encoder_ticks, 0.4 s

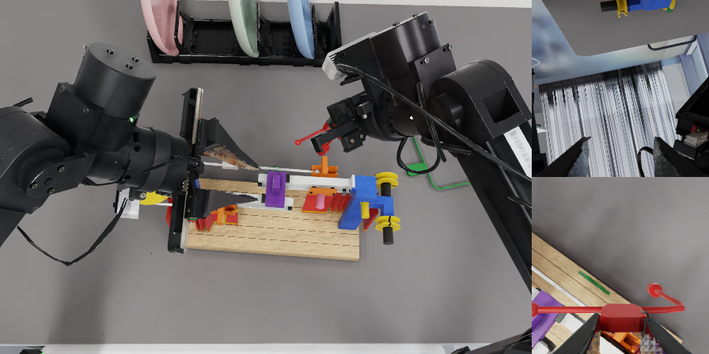R joints 27 90 108 -72 -7 -2, 338 -117 297, 43 33 -84, 52 -85 -7, 21. L joints -38 82 101 -63 38 -135, 213 6 365, 6 -82 -56, 98 -5 19, 32. Camera -5 9 853, 42 -4 -91, 0 -100 4
2352,3072,3273,1228,1965,2028,21,1611,2978,3195,1333,2485,515,32

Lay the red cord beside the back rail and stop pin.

2327,3100,3273,1197,2033,2142,0,1611,2978,3195,1333,2485,515,32
